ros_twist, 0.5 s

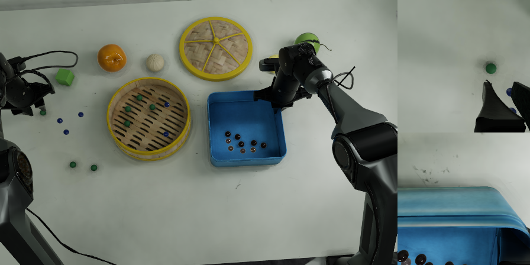R 423 -196 26, -8 0 -100, -2 -100 1, 3. L 451 444 60, 6 4 -100, 31 -95 -2, 27. Camera 56 34 855, 35 -1 -94, -7 -100 -1

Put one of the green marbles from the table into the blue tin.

right_twist: {linear: {x: 0.000, y: 0.000, z: 0.000}, angular: {x: 0.00, y: 0.00, z: 0.00}}
right_gripper: {position: 0.000}
left_twist: {linear: {x: 0.003, y: 0.003, z: -0.029}, angular: {x: -0.02, y: 0.02, z: 0.01}}
left_gripper: {position: 0.028}
